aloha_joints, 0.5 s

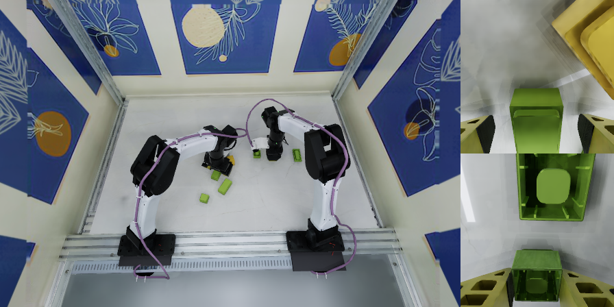R joints 18 120 86 -57 0 -72, 367 -190 20, -2 -1 -100, 100 -2 -2, 31. L joints -40 122 88 -58 0 -15, 296 52 16, -3 2 -100, -43 -90 -1, 63. Camera -113 -5 851, 51 0 -86, -2 -100 -1
[-0.705, 2.125, 1.533, -1.004, 0.006, -0.263, 0.67, 0.317, 2.089, 1.500, -0.996, -0.002, -1.249, 0.33]

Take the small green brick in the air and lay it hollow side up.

[-0.702, 2.117, 1.532, -1.006, 0.012, -0.262, 0.26, 0.317, 2.081, 1.498, -0.993, 0.001, -1.257, 0.93]
